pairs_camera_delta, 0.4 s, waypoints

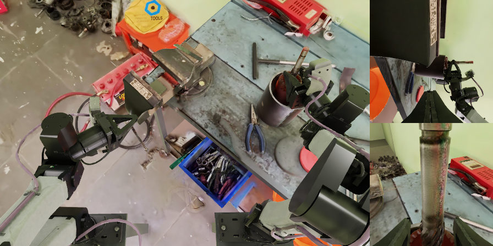R 298 -136 723, -30 -79 53, 95 -30 8, 39. L -137 -10 694, 78 -45 44, 19 -50 -85, 0. Camera 816, -1 -36 -93

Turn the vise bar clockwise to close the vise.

R: position x=+5 y=+24 z=-36 rotation rx=-4.0 ry=-2.6 rz=+1.9 grip=+1 | L: position x=+4 y=+25 z=+31 rotation rx=-21.1 ry=-0.4 rz=-11.6
